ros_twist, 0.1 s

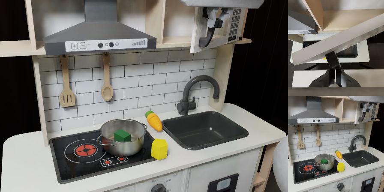R 346 -30 334, 18 1 -98, -1 -100 -1, 2. Camera -114 359 399, 83 -40 -39, -42 -91 5

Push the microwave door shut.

twist: {linear: {x: 0.089, y: 0.038, z: -0.009}, angular: {x: -0.02, y: -0.16, z: 0.01}}
gripper: {position: 0.006}
